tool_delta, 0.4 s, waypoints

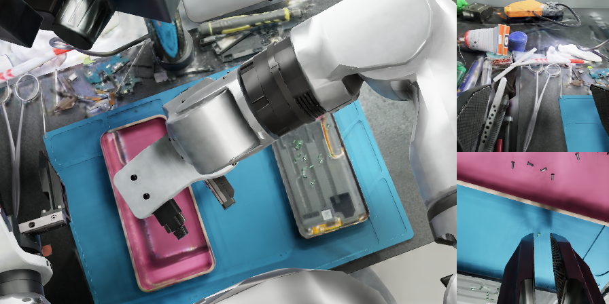R -18 729 131, 0 100 0, -57 0 82, 12. L -211 661 110, -27 36 89, 95 -3 31, 82. Camera 745, 0 98 19, 100 0 0

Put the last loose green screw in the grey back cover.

R499499504500500499499 L500500500
